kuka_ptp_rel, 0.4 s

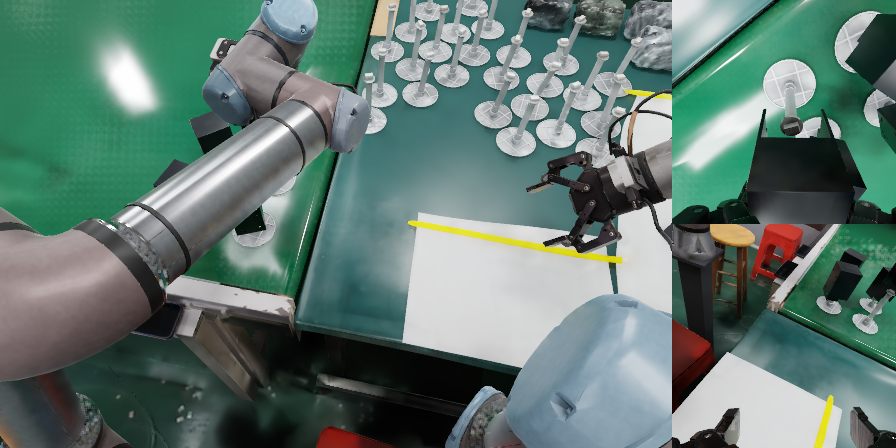R joints 50 -96 112 -77 -55 24, 425 -289 227, 6 69 -72, 95 19 26, 87. L joints 59 -72 87 -113 -62 -72, 685 199 233, 35 35 -87, -69 72 0, 63. Camera 9 8 880, 53 4 -85, 2 -100 -4

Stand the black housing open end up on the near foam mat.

R: PTP_REL {A1 -0.69, A2 2.09, A3 1.84, A4 -0.13, A5 3.11, A6 3.28}
L: PTP_REL {A1 0.29, A2 -0.32, A3 -2.39, A4 3.15, A5 -2.98, A6 -1.09}
L: GRIP(23.7)
